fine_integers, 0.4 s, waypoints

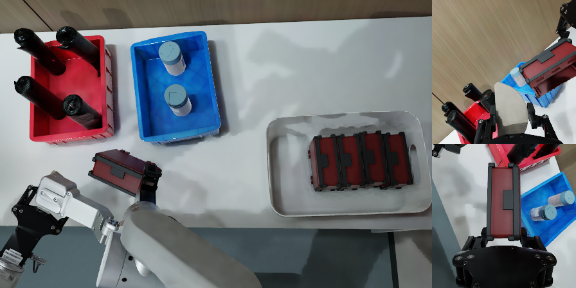R 549 -4 206, 48 26 -84, 86 -33 38, 46. L 534 159 202, 89 -45 -4, -42 -79 -45, 45. Camera 459 -194 861, 25 10 -96, 4 -100 -9
54882,-385,20598,23476,17670,8568,4601,53363,15930,20166,20205,-10146,21781,4521

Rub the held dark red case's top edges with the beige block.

54898,-339,21157,23392,17715,8621,21,53273,14291,19748,20139,-10181,21772,3556
